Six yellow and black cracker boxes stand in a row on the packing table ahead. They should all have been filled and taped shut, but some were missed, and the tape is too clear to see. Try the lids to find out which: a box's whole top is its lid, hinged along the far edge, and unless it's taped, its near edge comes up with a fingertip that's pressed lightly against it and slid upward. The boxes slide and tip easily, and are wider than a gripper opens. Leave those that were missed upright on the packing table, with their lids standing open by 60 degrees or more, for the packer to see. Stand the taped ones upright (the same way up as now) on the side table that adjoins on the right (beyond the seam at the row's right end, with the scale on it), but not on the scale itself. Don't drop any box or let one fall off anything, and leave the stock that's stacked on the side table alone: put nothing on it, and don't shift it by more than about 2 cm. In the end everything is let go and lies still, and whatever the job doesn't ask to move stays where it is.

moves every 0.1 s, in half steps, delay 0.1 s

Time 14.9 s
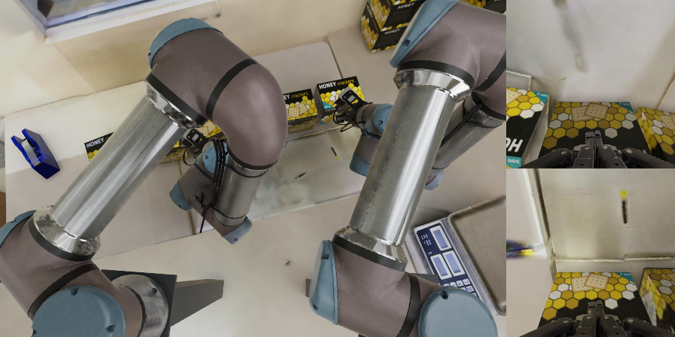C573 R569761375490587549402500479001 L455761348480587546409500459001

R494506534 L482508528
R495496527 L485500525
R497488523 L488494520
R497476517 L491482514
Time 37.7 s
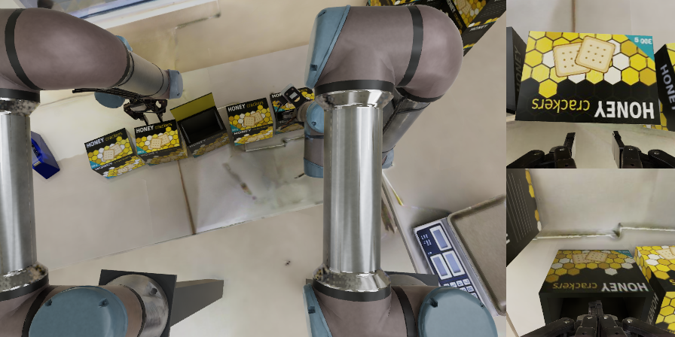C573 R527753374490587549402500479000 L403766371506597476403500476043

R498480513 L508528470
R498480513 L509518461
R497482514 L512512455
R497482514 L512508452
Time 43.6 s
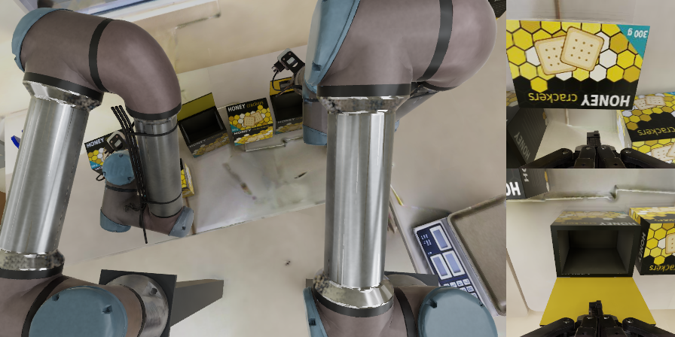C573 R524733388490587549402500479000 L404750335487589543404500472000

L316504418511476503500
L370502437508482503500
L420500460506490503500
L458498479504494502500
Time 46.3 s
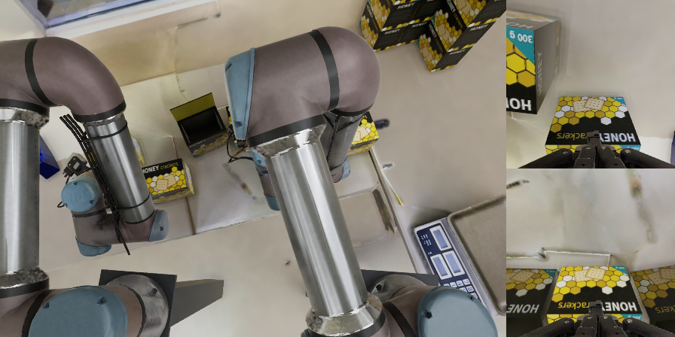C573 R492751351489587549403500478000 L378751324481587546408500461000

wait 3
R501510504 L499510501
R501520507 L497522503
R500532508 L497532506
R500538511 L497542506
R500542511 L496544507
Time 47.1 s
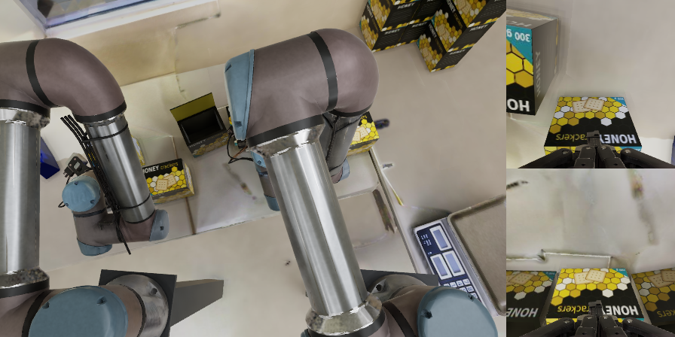C573 R492752351489587549403500478000 L378752324481586546408500461000

R500542511500498500500 L496546507
R498542516 L496546510
R497542517 L495546513
R495536521 L493540518
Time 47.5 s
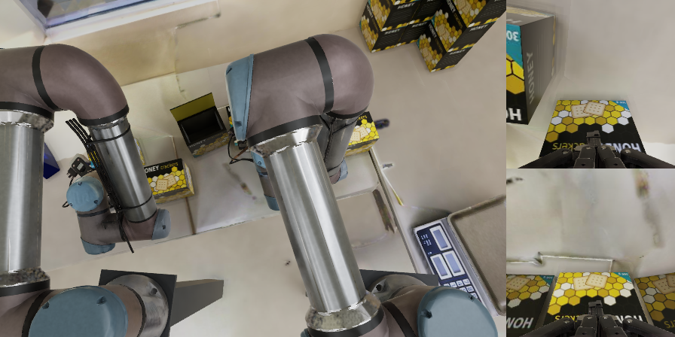C573 R492758352489587549403500477000 L377757325481586547408500461000

R494530525 L491534522
R494522531 L488524528
R492516535 L487516529
R492510535 L487512529
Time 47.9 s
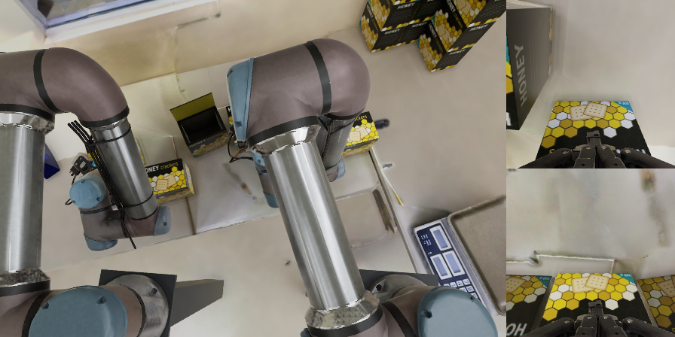C573 R491762355489587549403500477000 L376761328481586546408500461000

R492506535 L487506532
R492498530 L490498527
R494492525 L491490522
R495480518 L494478517
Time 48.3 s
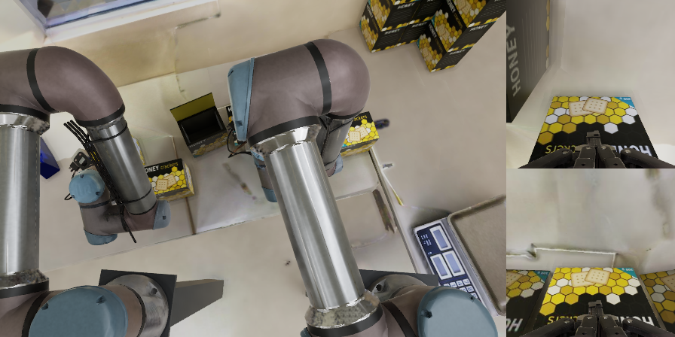C573 R491762359489587549403500477000 L375762331481587546408500461000

R497468517 L495468513
R495460515 L496462510
R497456511 L497458506
R497454511 L497456506
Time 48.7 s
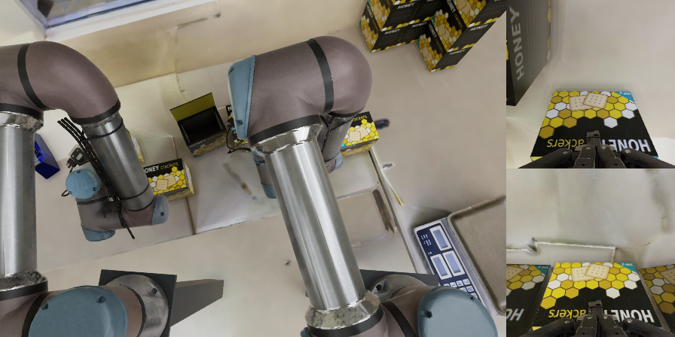C573 R490760361489587548403500477000 L374759333481586546408500461000

R498452510 L497456506
R498450510 L497458506
R498450510 L497460506
R498462507 L498470504
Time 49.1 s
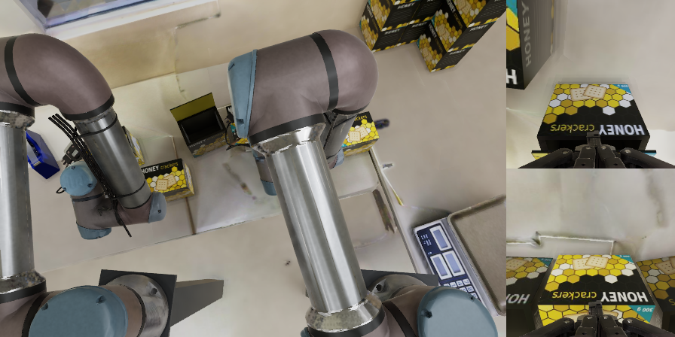C573 R490755361489587548403500477000 L374754334481586546408500461000

R498472507 L500480503
R498484504 L499488501
R498490504 L500494500
R500494503
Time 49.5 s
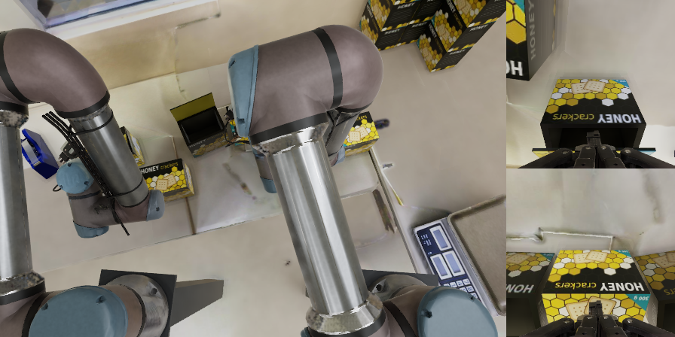C573 R490751362489587548403500477000 L374750334481586546408500461000

R500494503
R500496503
hold
hold
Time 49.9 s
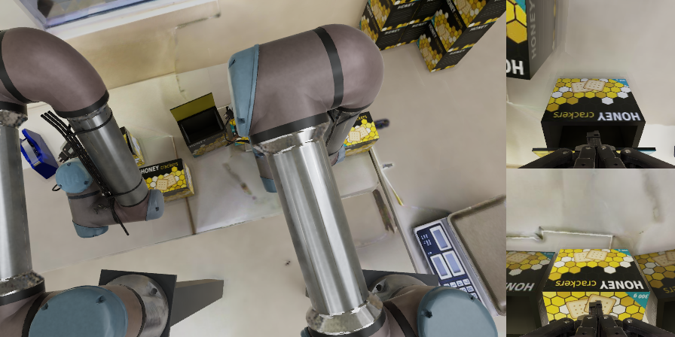C573 R490751362489587549403500477000 L374750334481587546408500461000

hold
hold
R496502510490500498540 L502504496
R494502520482500495540 L503506492
R491502531472500494540 L506508489
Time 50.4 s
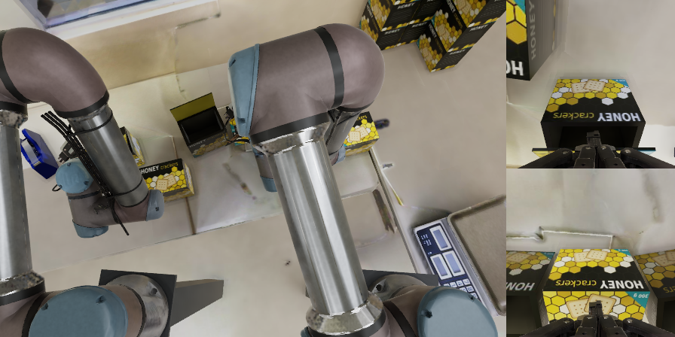C573 R490751362489587548403500477000 L374750334481587546408500461000

R489502538466500491540 L506508486
R486502541463498491530 L507508485
R486502544462498489514 L509508483
R486502544461498491500 L507508482
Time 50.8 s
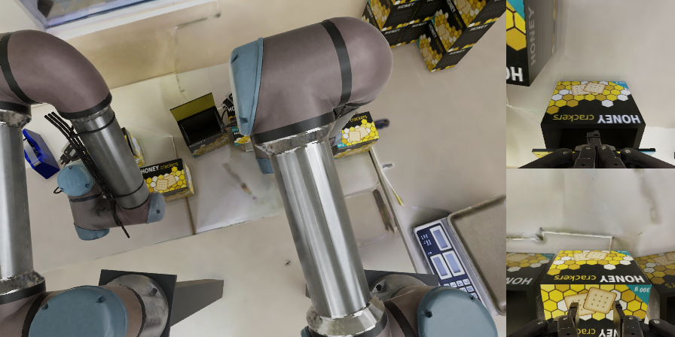C573 R489751367492593536403500476041 L374751333481586546408500461000

R486502544461500491500 L507510482
R486502544461500491500 L507512485
R486502544461500491500 L507514485
R486502544461500491500 L506516489
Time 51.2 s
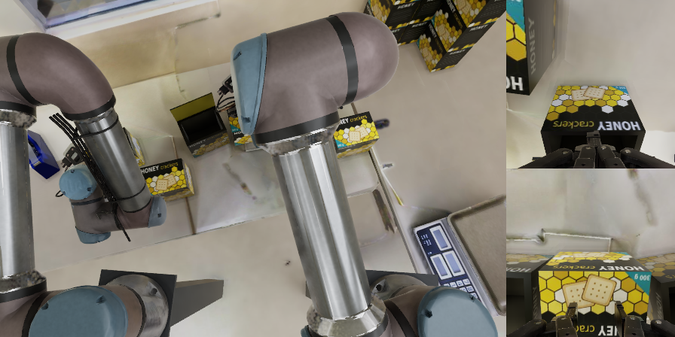C573 R487752371495598522403500476044 L375752331481586546408500461000

R488502542461498491500 L504516490
R488502542463498491500 L503518494
R489508541468500492500 L501518499
R489508541470500492500 L500518503
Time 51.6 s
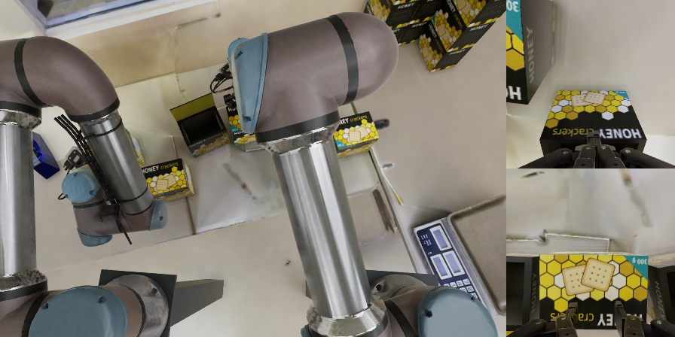C573 R485752377499600504403500475044 L376754330481587546408500461000

R489510541475500494500 L498518504
R489510541476500492500 L497514508
R489512541477500494500 L495508513
R489514541477500494500 L494504514
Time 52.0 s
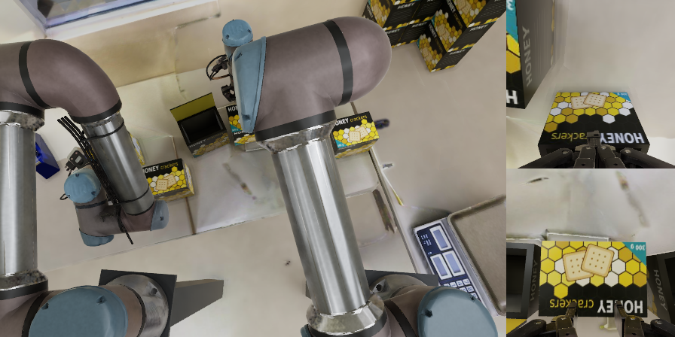C573 R484752383502600493403500475044 L376756330481586546408500461000

R491516539476500492500 L494498514
R491520537476500495500 L494494517
R492526535476500495500 L493490518
R494534528482500495500 L491488520
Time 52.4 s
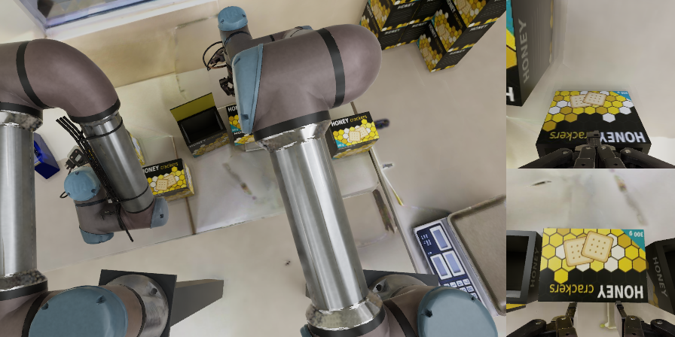C573 R483754388505598483403500475044 L375757331481587546408500461000

R495540521489500497500 L491488520
R497546511493500498500 L494486520
R498550507 L494486520
R499552501 L494484517
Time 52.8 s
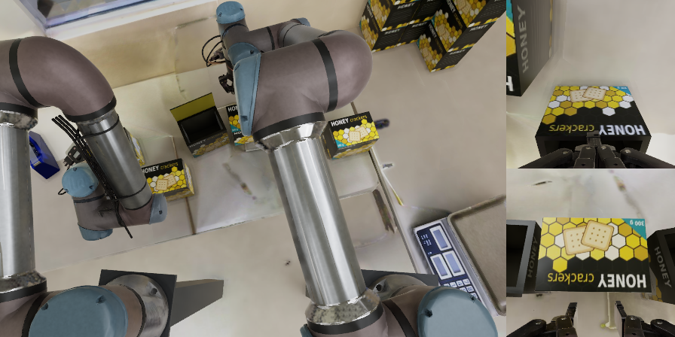C573 R482757391506597477403500475044 L374756333481587546408500461000

R500554500 L494482517
R500554497 L494482517
R502554496 L494480514
R503552492 L494480514
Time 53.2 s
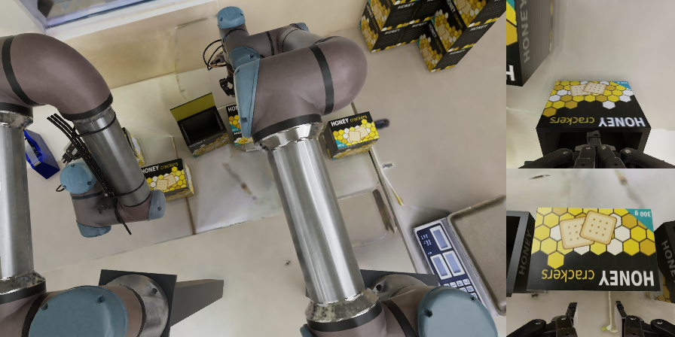C573 R482763391506597477403500475044 L373754335481587546408500461000

R503550486 L495480513
R506540477 L497480511
R508530468 L496480510
R509522458 L496480510
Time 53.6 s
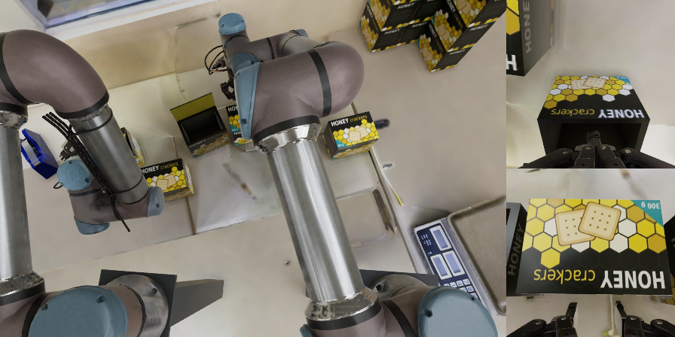C573 R482768390506597477403500475044 L373752337481587546408500461000

R512516452 L496478510
R511506454 L495478513
R511502454 L495478513
R511502451 L495480513
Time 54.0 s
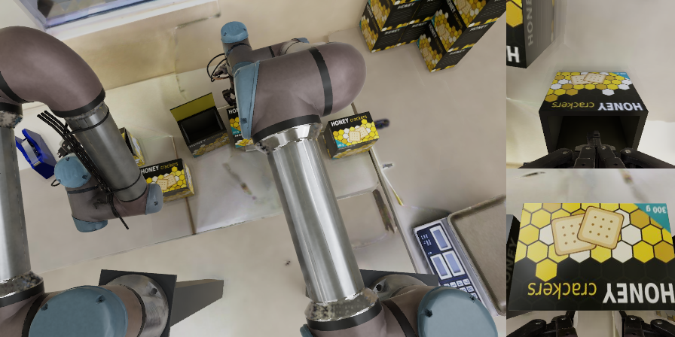C573 R484770385506597477403500475044 L372750338481587546408500461000

R509500452 L495480513
R509500452 L494482511
R509500452 L495482513
R509500452 L495482513
